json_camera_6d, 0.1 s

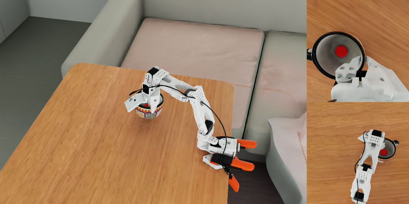R -9 18 1169, -2 73 68, 30 65 -70, 8. Camera 868, 0 -75 -66
{"arm": {"position": [-0.009, 0.018, 1.169], "rotation": [0.954, -0.184, 0.235, 0.297, 0.653, -0.696], "gripper": 0.008}}

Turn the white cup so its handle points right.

{"arm": {"position": [-0.016, 0.012, 1.165], "rotation": [0.986, -0.085, 0.145, 0.164, 0.680, -0.715], "gripper": 0.000}}
